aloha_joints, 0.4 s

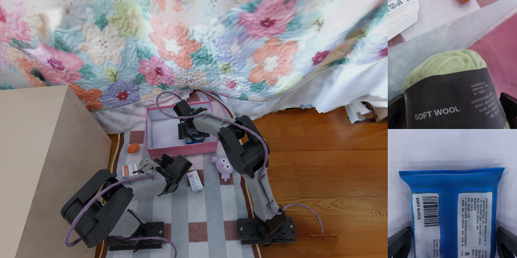R joints 34 126 88 -35 11 31, 409 11 23, 33 0 -94, 3 -100 1, 80. L joints -42 85 25 -16 -39 -98, 237 160 38, 57 34 -75, 77 -54 34, 90. Camera -80 8 890, 51 0 -86, -4 -100 -2
[-0.734, 1.475, 0.440, -0.276, -0.683, -1.710, 1.00, 0.596, 2.205, 1.532, -0.610, 0.190, 0.540, 0.90]

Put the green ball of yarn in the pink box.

[-0.734, 1.475, 0.439, -0.276, -0.682, -1.709, 1.00, 0.596, 2.199, 1.534, -0.611, 0.189, 0.545, 0.45]
